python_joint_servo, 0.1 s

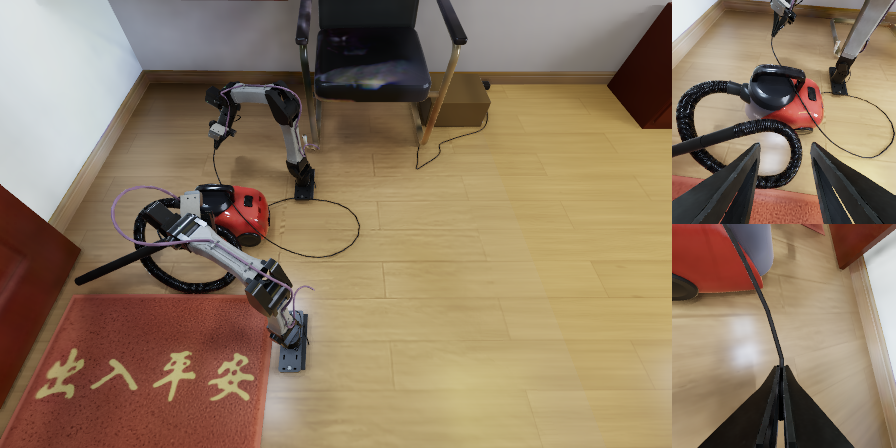R joints -25 93 79 -62 -40 -107, 350 -396 205, 45 50 -74, 89 -18 43, 3. L joints -31 88 96 -62 39 38, 259 71 330, 7 -78 -62, -99 -11 3, 50. Camera -146 661 1146, 0 -57 -82, -100 0 0
right.servo_j([-0.441, 1.623, 1.383, -1.075, -0.699, -1.864])
right.gripper.move(0.003)
left.servo_j([-0.547, 1.534, 1.675, -1.077, 0.682, 0.668])
left.gripper.move(0.050)

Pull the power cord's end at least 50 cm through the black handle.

right.servo_j([-0.556, 1.754, 1.456, -1.002, -0.643, -1.933])
right.gripper.move(0.000)
left.servo_j([-0.541, 1.508, 1.672, -1.086, 0.711, 0.689])
left.gripper.move(0.051)
